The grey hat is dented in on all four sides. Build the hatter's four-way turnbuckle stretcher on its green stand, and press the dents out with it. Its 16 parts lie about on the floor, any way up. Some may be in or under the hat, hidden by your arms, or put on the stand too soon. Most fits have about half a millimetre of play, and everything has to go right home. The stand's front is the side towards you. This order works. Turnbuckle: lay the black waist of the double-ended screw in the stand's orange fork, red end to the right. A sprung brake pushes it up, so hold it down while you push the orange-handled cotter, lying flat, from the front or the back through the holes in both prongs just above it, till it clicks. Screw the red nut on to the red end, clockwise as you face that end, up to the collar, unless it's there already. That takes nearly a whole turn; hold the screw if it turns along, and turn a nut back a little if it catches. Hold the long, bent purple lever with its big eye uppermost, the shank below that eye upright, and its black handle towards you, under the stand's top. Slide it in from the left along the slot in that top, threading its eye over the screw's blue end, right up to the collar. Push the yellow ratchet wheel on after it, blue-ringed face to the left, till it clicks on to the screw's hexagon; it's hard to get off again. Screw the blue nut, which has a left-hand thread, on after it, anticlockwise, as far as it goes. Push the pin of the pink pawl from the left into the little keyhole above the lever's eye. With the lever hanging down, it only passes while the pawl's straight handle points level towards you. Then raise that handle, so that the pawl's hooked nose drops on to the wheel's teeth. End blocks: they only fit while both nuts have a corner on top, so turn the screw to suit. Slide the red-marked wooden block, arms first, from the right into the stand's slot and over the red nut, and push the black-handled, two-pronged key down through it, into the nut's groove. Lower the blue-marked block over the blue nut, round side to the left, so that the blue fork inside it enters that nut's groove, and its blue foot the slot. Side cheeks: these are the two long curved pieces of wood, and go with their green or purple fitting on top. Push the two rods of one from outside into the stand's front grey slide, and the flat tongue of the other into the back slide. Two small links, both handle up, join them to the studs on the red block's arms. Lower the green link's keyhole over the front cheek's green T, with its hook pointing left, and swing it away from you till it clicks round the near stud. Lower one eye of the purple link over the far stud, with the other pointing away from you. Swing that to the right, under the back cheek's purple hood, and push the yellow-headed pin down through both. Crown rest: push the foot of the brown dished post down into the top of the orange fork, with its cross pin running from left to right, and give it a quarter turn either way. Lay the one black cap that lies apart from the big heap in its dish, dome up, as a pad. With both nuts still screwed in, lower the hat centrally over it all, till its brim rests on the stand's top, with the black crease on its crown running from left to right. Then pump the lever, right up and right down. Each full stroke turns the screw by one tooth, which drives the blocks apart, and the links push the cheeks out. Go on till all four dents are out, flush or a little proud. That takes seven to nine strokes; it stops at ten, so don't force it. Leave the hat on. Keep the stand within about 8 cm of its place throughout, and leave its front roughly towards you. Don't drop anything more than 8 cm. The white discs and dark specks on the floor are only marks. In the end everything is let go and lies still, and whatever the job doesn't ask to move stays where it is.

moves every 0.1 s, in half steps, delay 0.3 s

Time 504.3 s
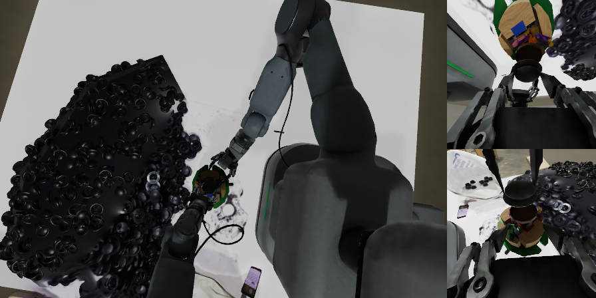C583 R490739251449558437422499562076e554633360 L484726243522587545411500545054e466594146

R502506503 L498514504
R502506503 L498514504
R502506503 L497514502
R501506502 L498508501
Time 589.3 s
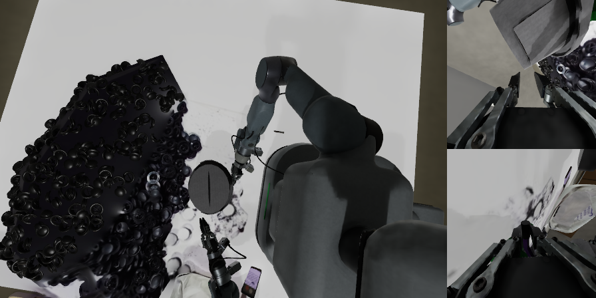C583 R509791238472555421518423439018e545670339 L475733209465508593456586476030e497642105

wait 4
R499498498501500502519
R499498498501500502519
R501500494500500500515
R517506494
R520508494
R521508496
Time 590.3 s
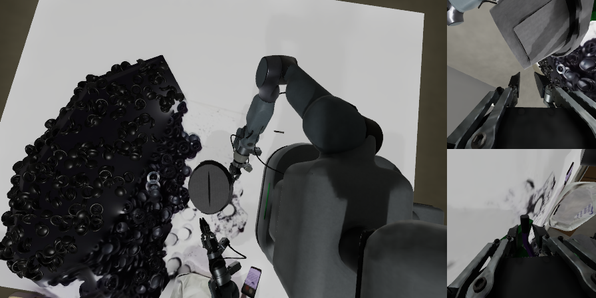C583 R506790239470554422520423439033e545670339 L475733209465508593456586476030e497642105

R521508496
R521508496
R521508496
R521508496
R517506497
R510504496
R505502497
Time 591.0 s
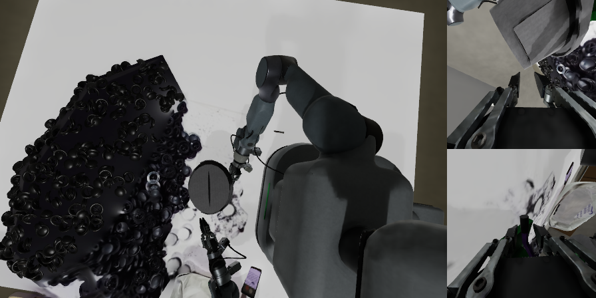C583 R507790239470554422519423439035e545670339 L475733209465508593456586476030e497642105

R506502498
R504502500
R504502500
hold
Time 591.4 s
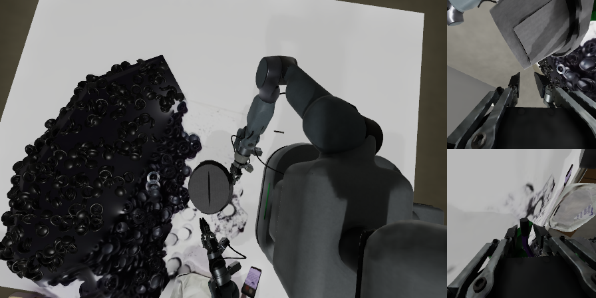C583 R508791238471555422519423439035e546670340 L475733209465508593456586476030e498642105

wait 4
R508486521 L494498490
R516472540 L490498480
R519464552501494494535 L483498473498500501540
R516460544502490492535 L484498475498500501540e525494480
R500470526501494497524 L489498483499500503528e528500480
R504474521500492496507 L491500486500498500510
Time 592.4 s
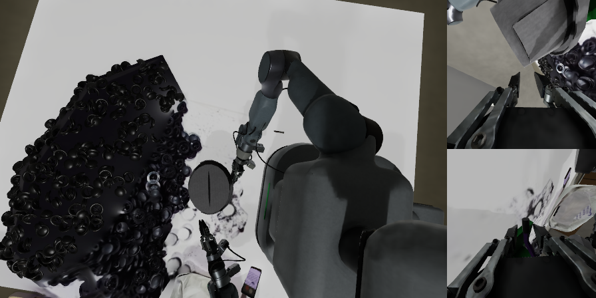C583 R511788244473556422518423439040e547666343 L474732206465508593456587476035e499641104

R511474521500490493500 L494500490
R502476529501492494500 L493500488
R505480518500492496500 L492498491
R502484515500494496500 L492498491e517502489
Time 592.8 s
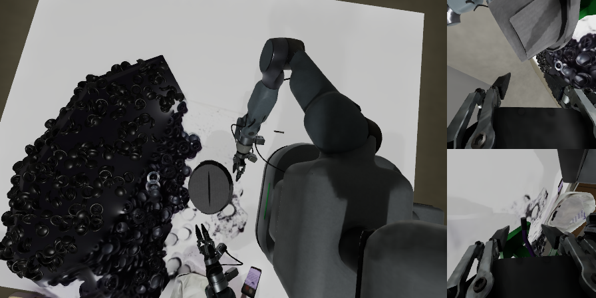C583 R514783251481558421518423439069e547659348 L472732203465509593456586475069e502640101

R501486513501496497500 L493498493e520504490
R500488512501496497500 L495500492
R501488509 L497500495
R498488508501496497500 L497500495
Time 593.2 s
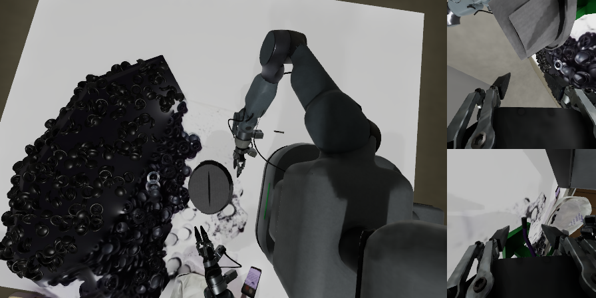C583 R515780255487560421518423439069e547654350 L471732201465509593456586476069e504640100

R503488508 L498500497
R498488508500496500500 L497500495
R500494504 Le513504494
R496496500 Le513504494
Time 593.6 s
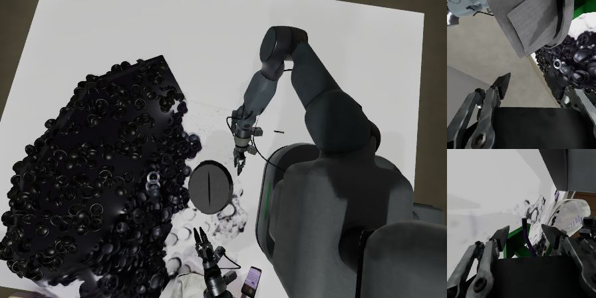C583 R516778257491561421518423439069e547652352 L471732200465509593456586475069e505640099

R497496499
R499496498
R497496499
R497496499
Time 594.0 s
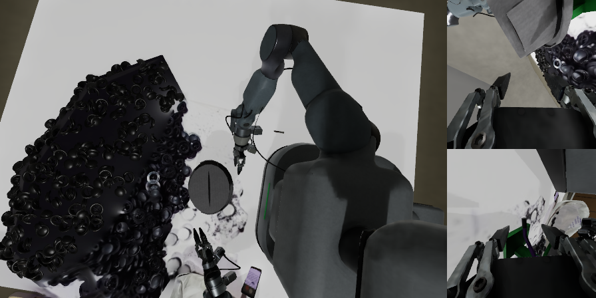C583 R516778258492561421519423439069e547651352 L470732200465509593456586475069e506640099

R497496499
R497496499
R497496499
hold
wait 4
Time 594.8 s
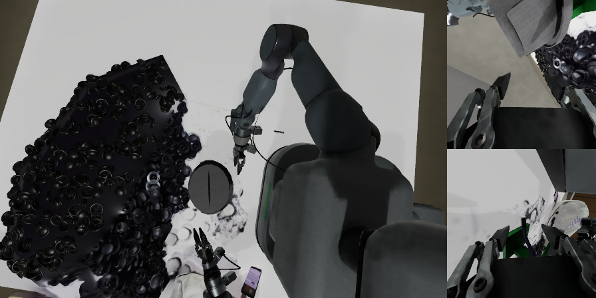C583 R516777258492561421519423439069e547651352 L470732200465509593456586475069e507640099

hold
hold
hold
hold
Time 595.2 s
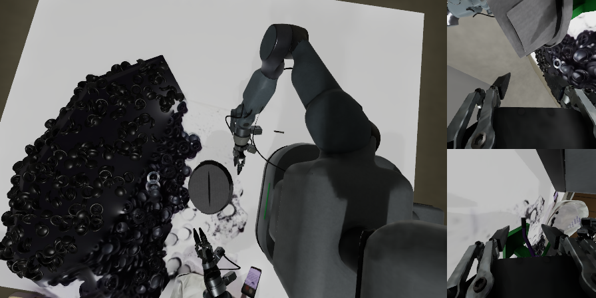C583 R516777258492561421519423439069e547651352 L470732200465509593456586475069e507640099

hold
hold
hold
hold
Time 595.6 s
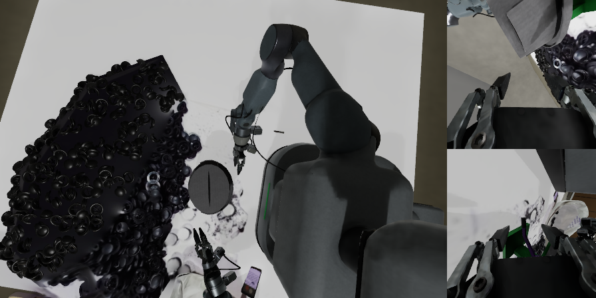C583 R516777258492561421519423439069e547651352 L470732200465509593456586475069e507640099

done
